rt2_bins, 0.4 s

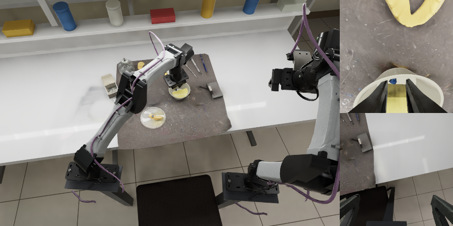R 270 -360 317, 46 -1 -89, -1 -100 0, 90. L 443 2 33, 7 -7 -100, 52 -85 10, 23. Camera -176 5 872, 49 2 -87, 6 -100 1

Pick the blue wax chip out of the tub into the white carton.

0 128 128 128 128 128 128 0 127 129 125 129 129 128 192
